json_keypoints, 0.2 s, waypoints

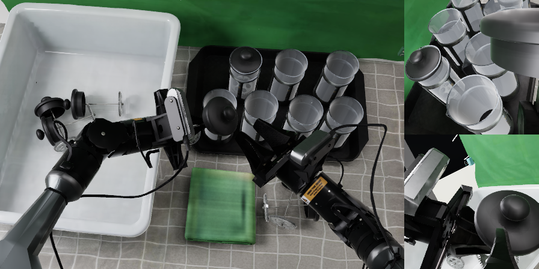R 361 -39 277, 65 76 2, 70 -59 -39, 46. L 396 56 225, 46 -71 -53, -88 -32 -34, 4. Camera 14 21 1014, 42 3 -91, 8 -100 0
{"right": {"points": [283.2, -130.0, 275.1, 338.0, -19.3, 290.2, 384.5, -58.5, 264.3]}, "left": {"points": [339.9, 141.2, 288.5, 385.0, 51.8, 221.2, 406.3, 59.6, 229.5]}}

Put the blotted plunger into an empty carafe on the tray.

{"right": {"points": [283.8, -131.0, 276.0, 338.8, -20.3, 291.1, 385.4, -59.9, 265.1]}, "left": {"points": [337.2, 138.0, 281.2, 387.5, 49.0, 217.5, 404.9, 56.6, 223.7]}}
